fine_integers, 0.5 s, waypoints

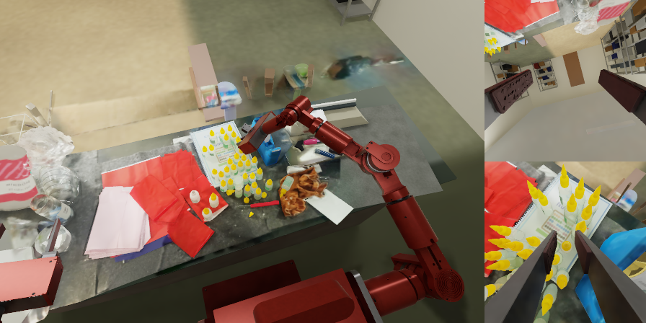R 625 -67 127, 41 37 -84, 66 -75 -1, 24. L 340 492 415, 94 1 -34, 9 96 26, 94. Camera 70 92 952, 49 -14 -86, -28 -96 0
62451,-6688,12748,-26405,-9983,-7850,2380,33966,49189,41533,2612,19086,1945,9400

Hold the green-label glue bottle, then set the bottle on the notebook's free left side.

62335,-6671,11633,-26402,-10020,-7804,2314,33972,49198,41544,2609,19083,1949,9400
